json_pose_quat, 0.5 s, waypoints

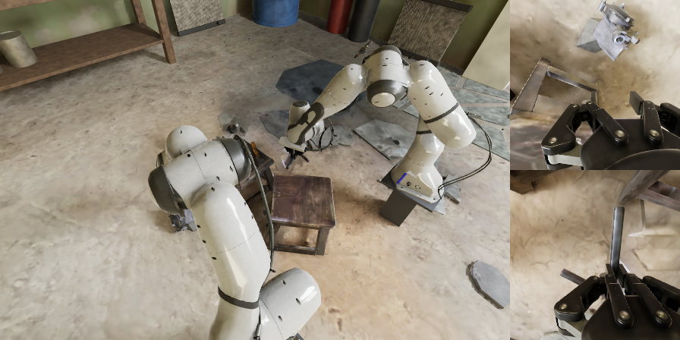R 513 -282 171, -1 -2 -100, 94 33 -1, 16. L 668 241 280, 25 -10 -96, 86 48 17, 62. Camera -89 596 1214, 48 -47 -74, -69 -72 0
{"right": {"position": [0.513, -0.282, 0.171], "rotation": [0.002, 0.579, 0.815, -0.010], "gripper": 0.016}, "left": {"position": [0.668, 0.241, 0.280], "rotation": [0.134, 0.511, 0.849, 0.021], "gripper": 0.062}}

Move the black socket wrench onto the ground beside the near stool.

{"right": {"position": [0.524, -0.300, 0.111], "rotation": [-0.002, 0.700, 0.715, -0.002], "gripper": 0.005}, "left": {"position": [0.642, 0.172, 0.335], "rotation": [0.133, 0.448, 0.884, 0.006]}}
